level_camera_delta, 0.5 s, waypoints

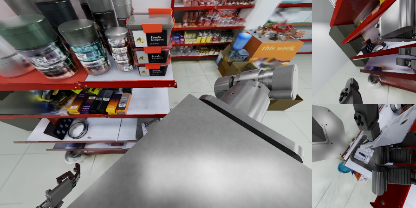R -53 706 261, -21 98 8, 2 8 -100, 0, tips -61 -82 122, -60 -95 119, -32 -88 82, -6 -90 64. L -652 830 -16, -92 28 28, 35 22 91, 129, tips -62 47 147, -94 191 126, -74 219 119, -11 105 32. Base. Head -45 55. Camera 1004, -1 81 58, 100 2 0

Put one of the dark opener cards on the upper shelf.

R537342565540497500500t500500500i500500500m500500499r500500500 L500492500500500500500t500500500i500500500m500500500r500500500 B500500500 E500500
